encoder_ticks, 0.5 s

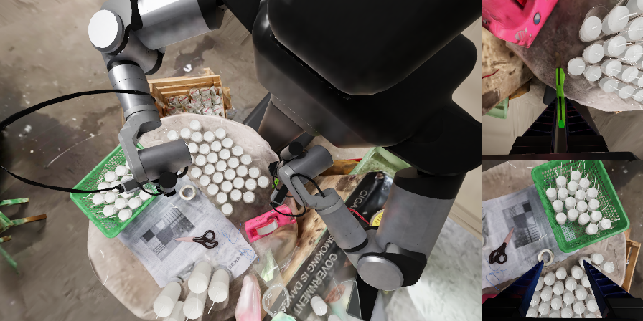R joints -67 -54 60 -103 -52 86 -1, 460 -210 191, 40 -18 -90, -42 -91 0, 82. L joints -58 47 -81 -139 49 92 -32, 167 107 114, 9 2 -100, 28 -96 0, 16. Camera 277 -3 869, -7 -6 -100, -65 76 0
1283,1435,2730,877,1459,3028,2035,82,1388,2581,1124,465,2602,3097,1679,16

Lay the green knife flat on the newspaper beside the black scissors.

1283,1435,2730,877,1459,3028,2035,82,1350,2574,1134,507,2610,3073,1759,0
